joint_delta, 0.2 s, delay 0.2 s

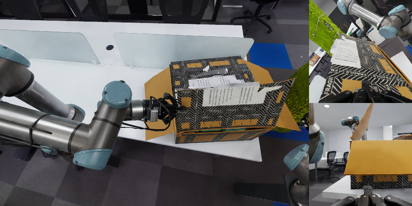R joints 41 -53 111 -59 -62 0, 341 -624 83, -22 98 0, 98 22 0, 0. L joints -3 -86 95 15 -294 35, 210 9 352, 36 -86 -37, -75 -3 -66, 0. Camera -62 20 879, 46 18 -87, 19 -98 -10

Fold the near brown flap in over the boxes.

R500500500500500500501 L538546448587549488500
